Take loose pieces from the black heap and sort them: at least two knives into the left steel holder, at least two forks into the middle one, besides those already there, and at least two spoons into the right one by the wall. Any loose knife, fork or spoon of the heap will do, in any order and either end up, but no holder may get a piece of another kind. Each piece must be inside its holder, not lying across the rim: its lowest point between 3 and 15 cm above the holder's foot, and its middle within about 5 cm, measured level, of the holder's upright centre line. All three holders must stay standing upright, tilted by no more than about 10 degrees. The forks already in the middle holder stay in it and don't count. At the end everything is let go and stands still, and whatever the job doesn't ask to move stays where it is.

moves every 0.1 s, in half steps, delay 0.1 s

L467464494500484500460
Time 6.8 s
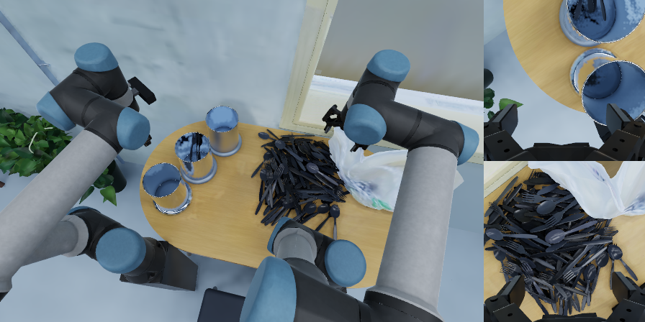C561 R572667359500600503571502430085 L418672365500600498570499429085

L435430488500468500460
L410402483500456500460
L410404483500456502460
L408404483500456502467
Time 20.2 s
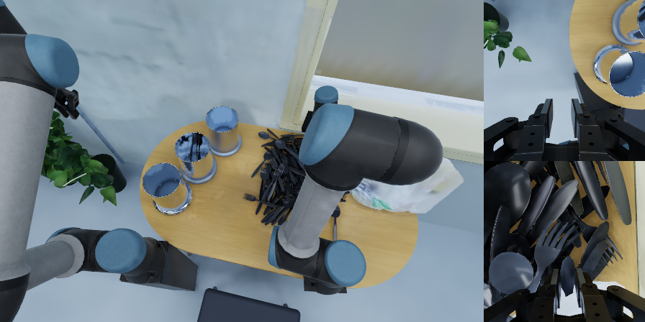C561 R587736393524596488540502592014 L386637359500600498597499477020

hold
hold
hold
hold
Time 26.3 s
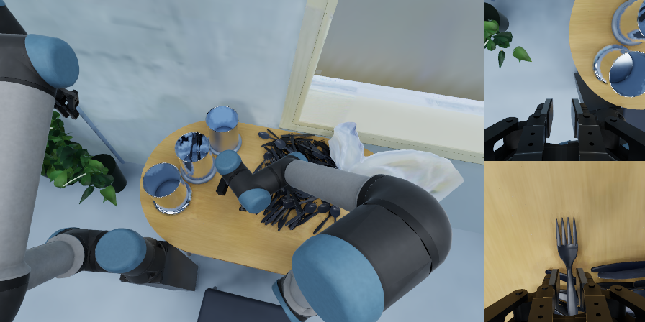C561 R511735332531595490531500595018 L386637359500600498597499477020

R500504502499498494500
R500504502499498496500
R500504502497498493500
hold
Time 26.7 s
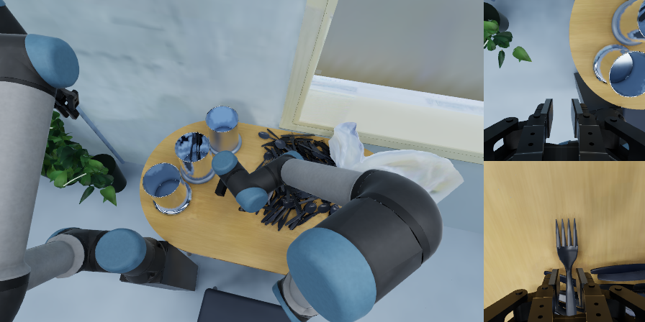C561 R511736333534593489530500595018 L386637359500600498597499477020

R500502502
R502504502
R502504500
R502504500
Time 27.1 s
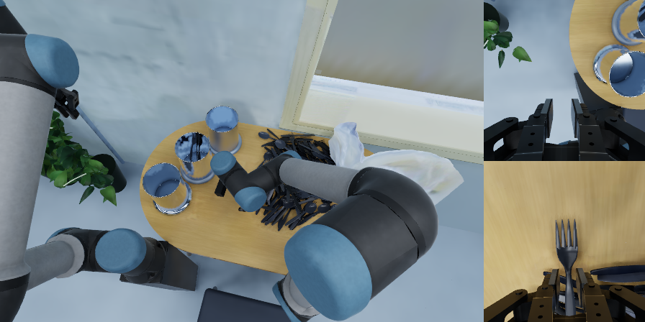C561 R511737333535593489529500596018 L386637359500600498597499477020

R502504500
R502506500
R502506500
R502504500
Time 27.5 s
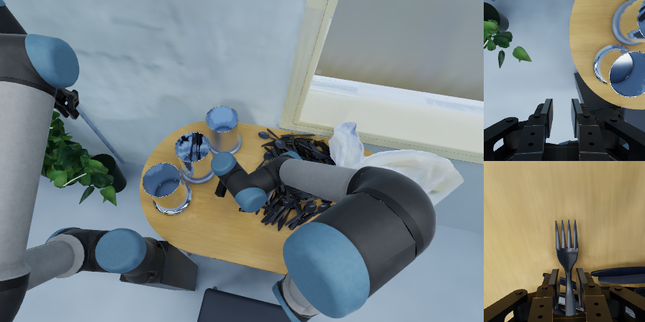C561 R511738332535593489529500596018 L386637359500600498597499477020

R504504501
R504504501
R504506501
R502506500
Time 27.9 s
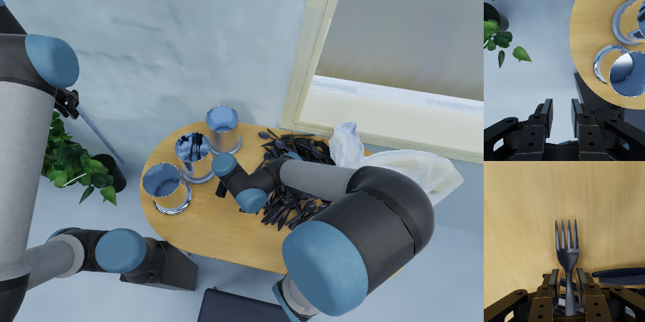C561 R512738332535593489529500596018 L386637359500600498597499477020

R504506501
R504506501
R504506501
R502506500
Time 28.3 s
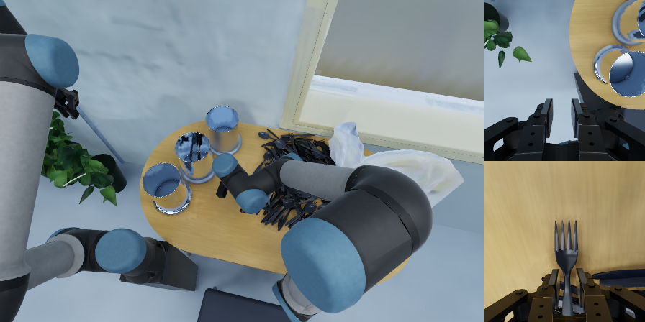C561 R512739332535593489529500596018 L386637359500600498597499477020

hold
R502500502
hold
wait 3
R500498500500498500482
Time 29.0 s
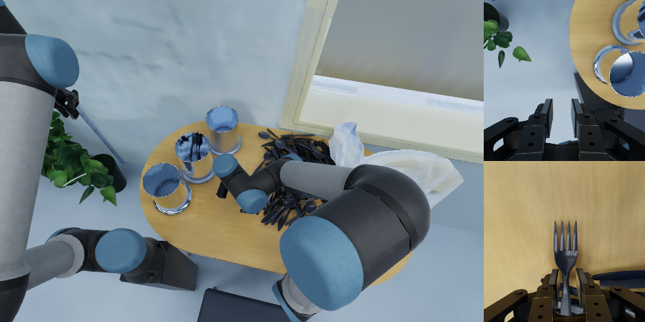C561 R512740332535593489529500596018 L386637359500600498597499477020

R500498500500498500482
R500500500500500500483
R500500500500500500488
R498500500500500500488
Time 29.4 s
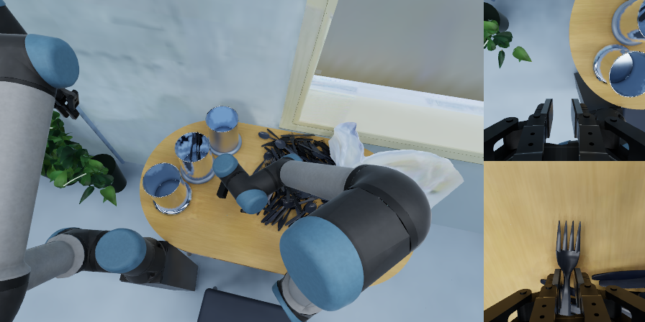C561 R512740332536593489529500596012 L386637359500600498597499477020

R498500500500500500488
hold
hold
hold
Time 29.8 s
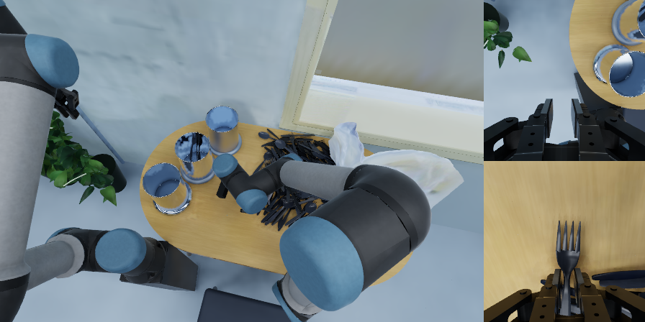C561 R512740332536593489529500596012 L386637359500600498597499477020

hold
R489496504
R479490506
R472488509
R472488507
R474456507
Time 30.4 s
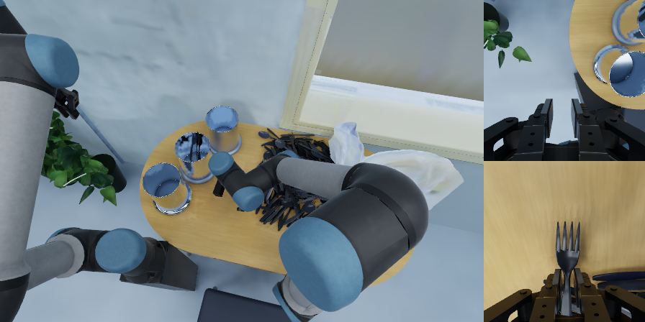C561 R509738334535593489529500596012 L386637359500600498597499477020

R472420509
R459404525508502514490
R444412540513506527490
R434424551518508536490
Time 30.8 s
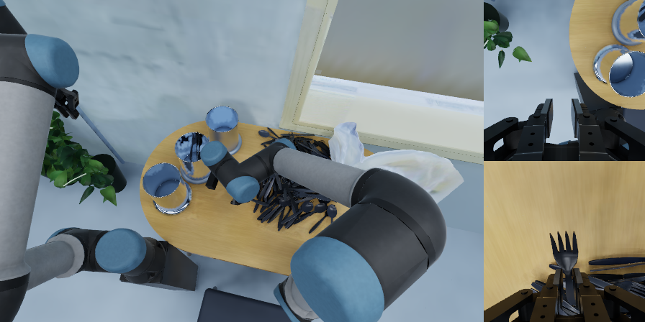C561 R503726336532594491530500595011 L386637359500600498597499477020

R429426554517510538490
R429428554517508538490
R429428554517510538490
R431428554517508538490
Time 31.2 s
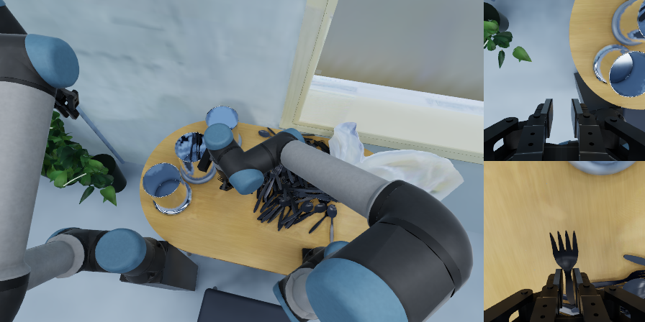C561 R490713346509600500535497594011 L386637359500600498597499477020

R431428556519510538490
R431426556519508538490
R431426556519510538490
R431426556517510538490
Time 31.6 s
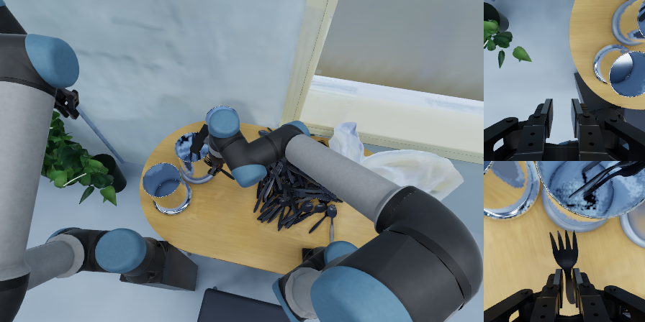C561 R477701355485598511541496591010 L386637359500600498597499477020

R431426556517510538490
R431424556517510538490
R433426555517508538490
R433428555517510538490
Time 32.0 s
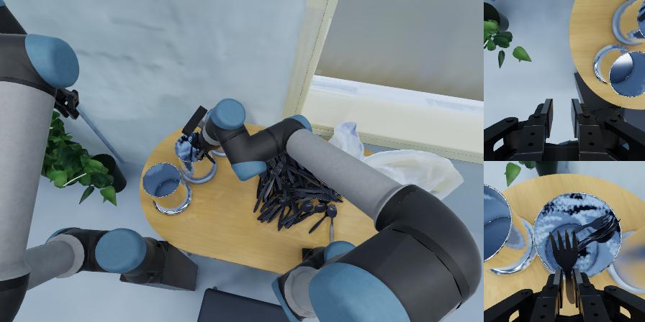C561 R464687365464590523547497588010 L386637359500600498597499477020

R433430555518510536490
R431430556518510536490
R431428556517508538490
R455456534512504525490
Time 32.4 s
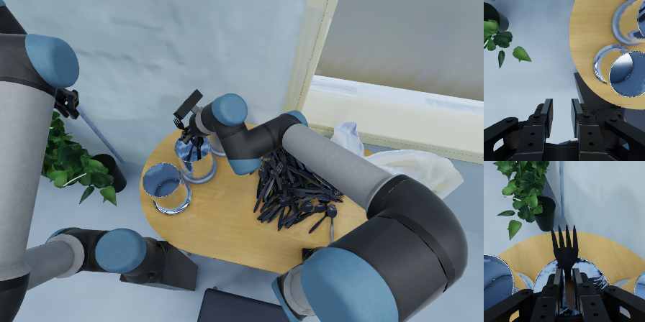C561 R452674375446576535553499585010 L386637359500600498597499477020

R481482515504502511490
hold
hold
hold
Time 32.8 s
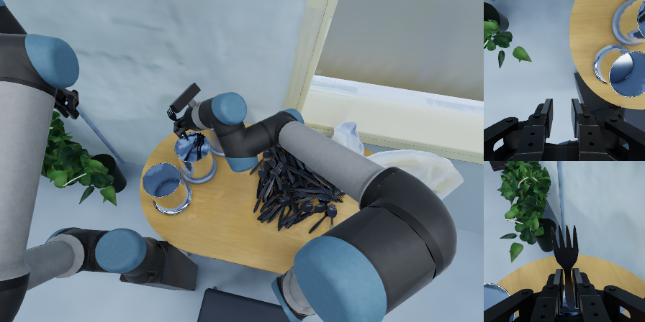C561 R448670378440571538554500584010 L386637359500600498597499477020

hold
R499518504
R499564508
R501622508
R508664501
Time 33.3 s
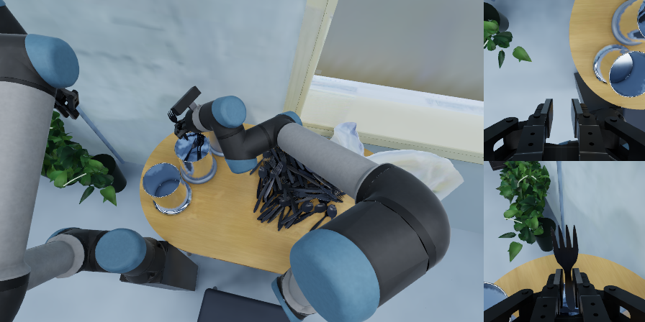C561 R448677379440570539554500584010 L386637359500600498597499477020

R514670490
R517648483
R515600483
R510548490
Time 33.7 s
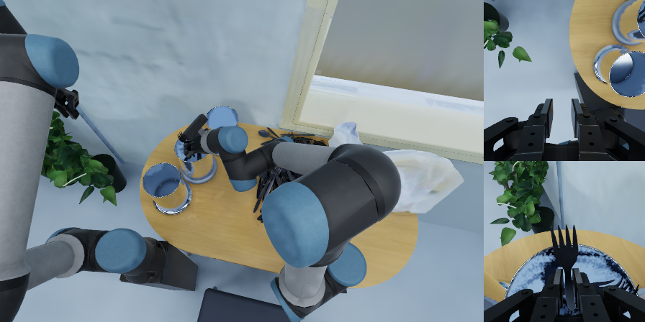C561 R450704377440570539554500584010 L386637359500600498597499477020

R503514496
hold
hold
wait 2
R502498500500500500518
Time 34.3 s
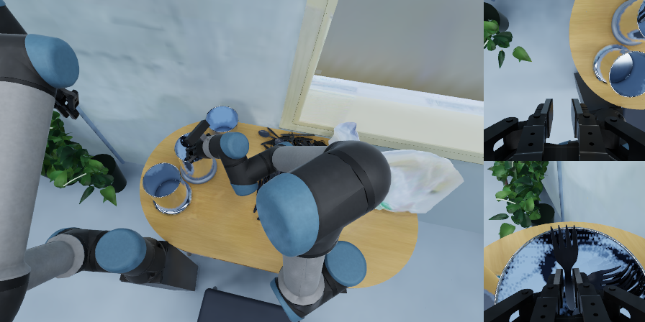C561 R450708377440571538554500584010 L386637359500600498597499477020

R502496500500500500518
R507472495500500500518
R514450490500500500508
R523422484
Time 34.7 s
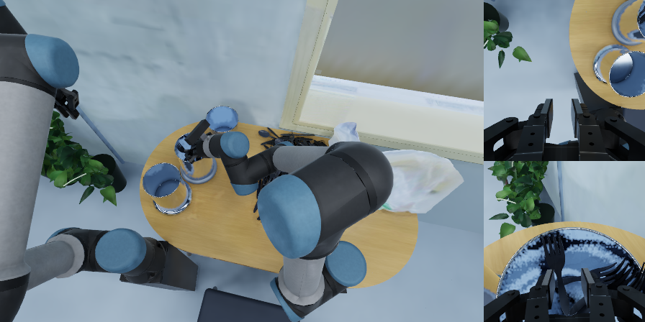C561 R451707377441571538554500584028 L386637359500600498597499477020

R528414483
R532404480
R535402478
R523434484
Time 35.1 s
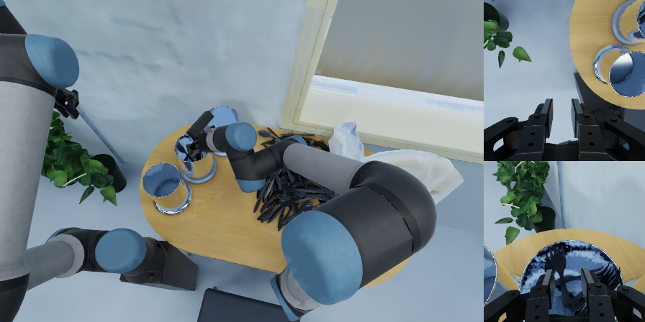C561 R456691373441571538554500584027 L386637359500600498597499477020

R509468494
R500496500
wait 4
R521504518501502494500
R574522561502508478500
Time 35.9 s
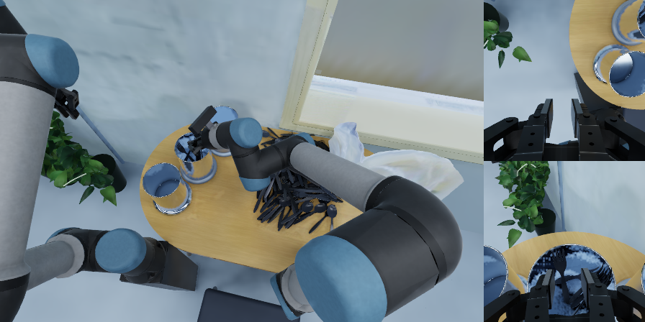C561 R458685372441571538554500584027 L386637359500600498597499477020

R649544607501514460500
R710556627496516444500
R736556611491512441500
R718544577485508448500
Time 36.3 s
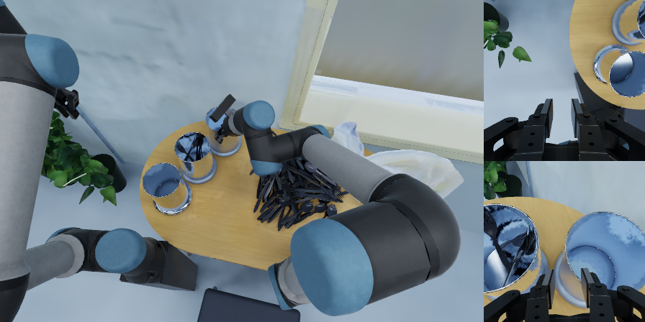C561 R485693389464584541559486580027 L386637359500600498597499477020

R653526543488504465500
R572508517495502485500
R517500505
hold
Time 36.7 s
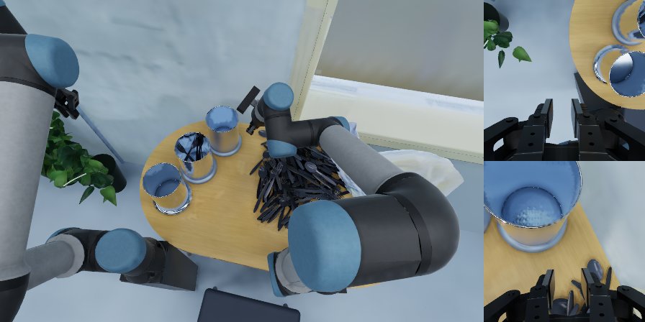C561 R510698397482592536557480579027 L386637359500600498597499477020

hold
hold
R526512505497500493500
R591544513489500482500
R672584514478500465500
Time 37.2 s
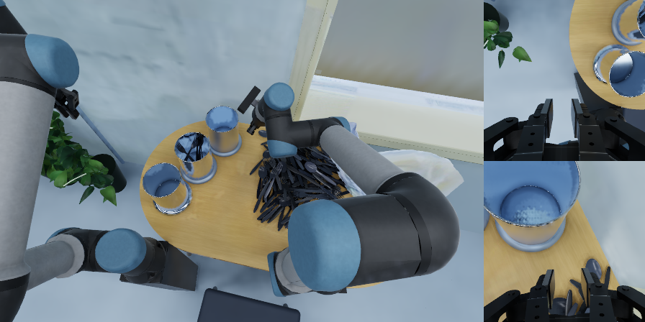C561 R513700397484592535557479580027 L386637359500600498597499477020

R732612500467498457500
R742616476459496458500
R711598460459494468500
R643566462469496480500
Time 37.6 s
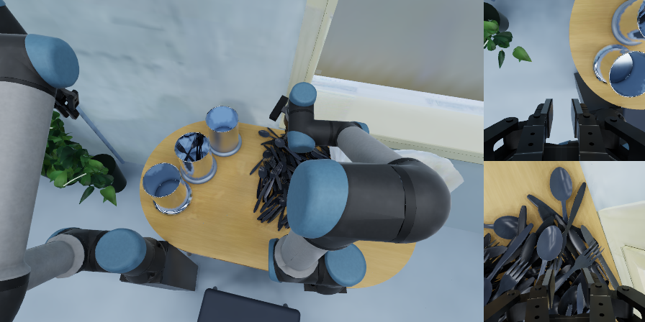C561 R551717397507598516551482584027 L386637359500600498597499477020

R565532478483498491500
R516512491494500497500
R498506498
R500506498
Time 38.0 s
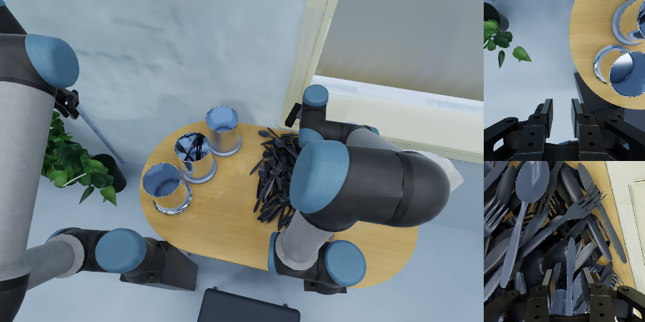C561 R565723393514599507549487586027 L386637359500600498597499477020

R500504498
hold
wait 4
R504506499496502497486
R508510499494502497486
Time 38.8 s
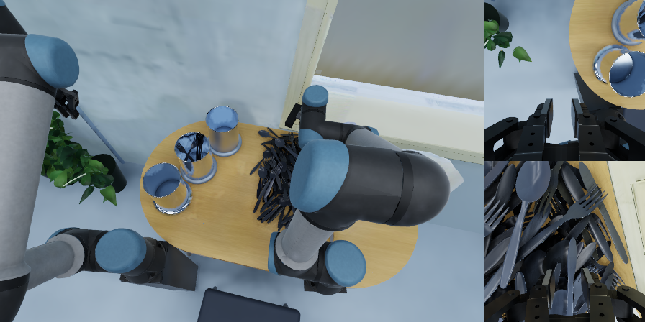C561 R565723393514599506549488586027 L386637359500600498597499477020

R510512500495504495487
R510508502494502497500
R508506501496504497500
R508506501496502497500
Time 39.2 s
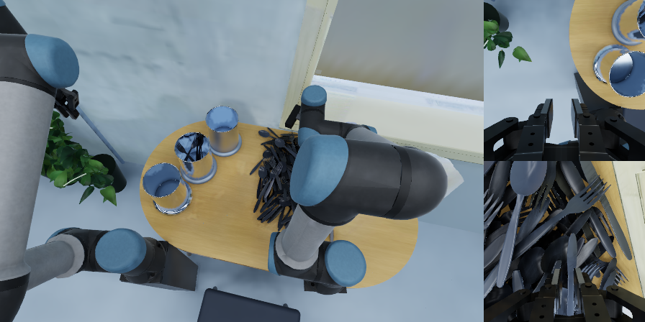C561 R566725392516599502550490586014 L386637359500600498597499477020

R506506501
R506504501496502497500
R506504501
R506504501496502497500
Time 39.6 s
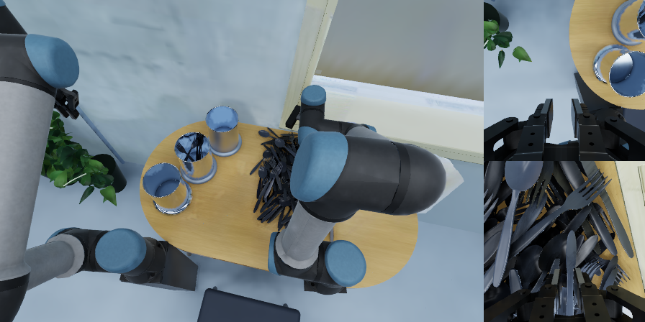C561 R567727392518598500551491585014 L386637359500600498597499477020

R506504501
R506502503498502498500
R504502503498502498500
R504502501
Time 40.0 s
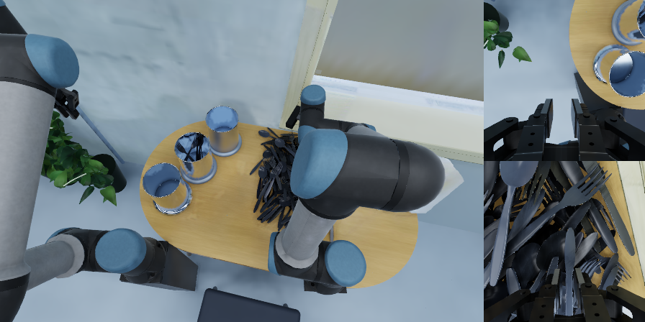C561 R568727392519598499552491585014 L386637359500600498597499477020

R504502501498502498500
R504502501
R504504503498502498500
R504504503
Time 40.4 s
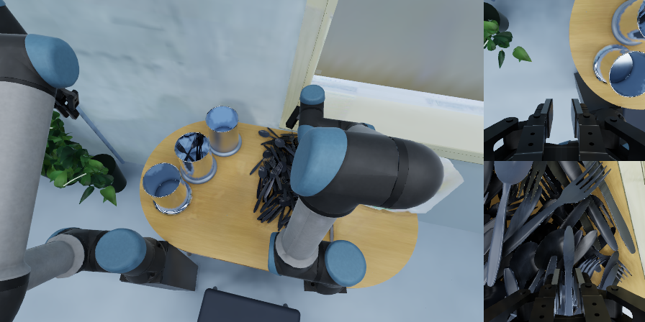C561 R569728392520598497553491585014 L386637359500600498597499477020

R504504501496502497500
R504502501
R504502501
R504500503
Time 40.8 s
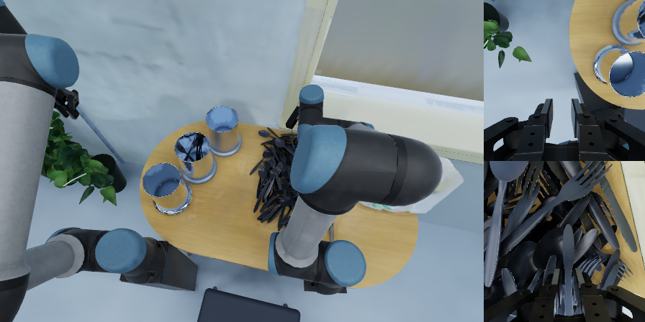C561 R570729392521598495553492584014 L386637359500600498597499477020

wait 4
R500502502
R500504502
R502506500
R502506500
R500506500
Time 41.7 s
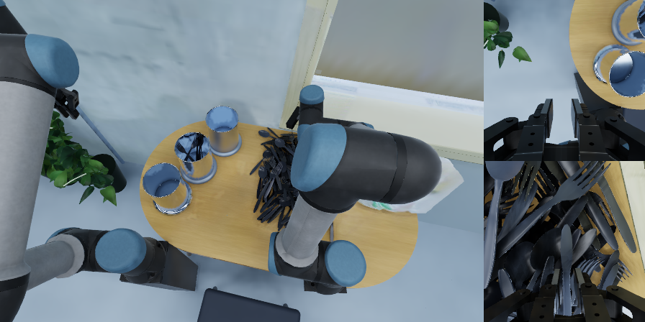C561 R570730392521598496553492584014 L386637359500600498597499477020

R500506500
R500504500
R500506500
R500506498
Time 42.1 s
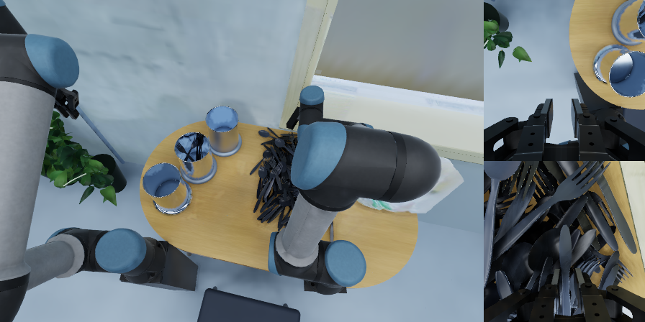C561 R570730393521598496553492584014 L386637359500600498597499477020

R500500500
R500500500
R500498500
hold
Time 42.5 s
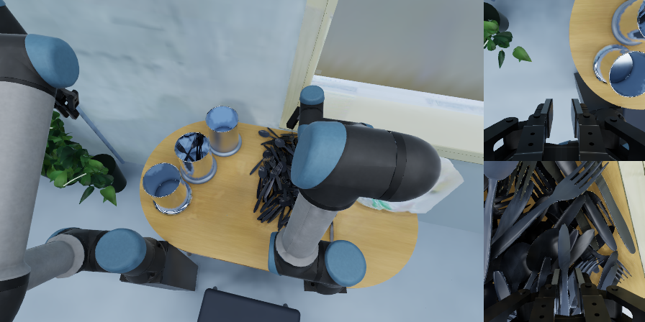C561 R571730393521598496553492584014 L386637359500600498597499477020

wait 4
R498496500
R498496498
R501498496
R501500496
hold
